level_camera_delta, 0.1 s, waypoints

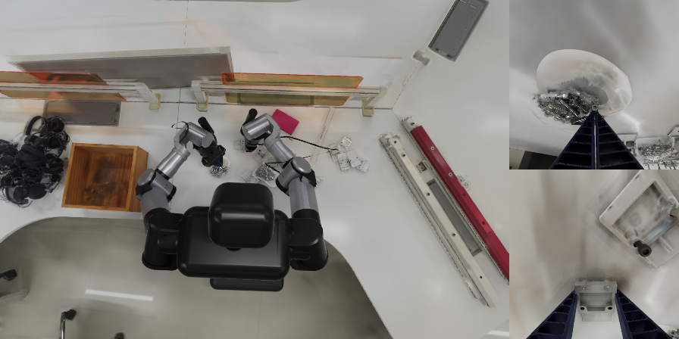R -38 1371 366, -12 99 0, 1 0 -100, 44. L -166 1361 260, 22 95 -24, 74 0 68, 4. Camera 1385, 0 99 17, 100 0 0

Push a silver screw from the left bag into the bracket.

R503502499500500499456 L501497500500500500496
